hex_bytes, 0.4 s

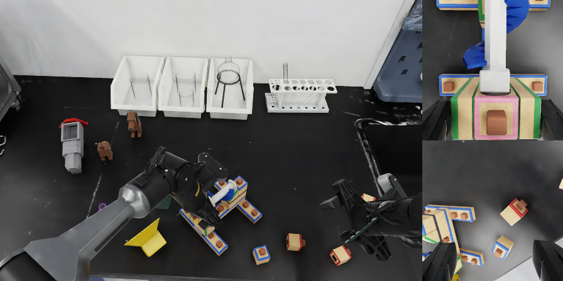R 262 592 284, -32 87 38, 52 49 -69, 56. L -24 648 340, 21 96 18, 67 -1 -75, 63. Camera 766, 0 76 65, 100 0 0

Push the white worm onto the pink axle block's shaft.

8008008008008008006D78217F57EC81882C8071B0
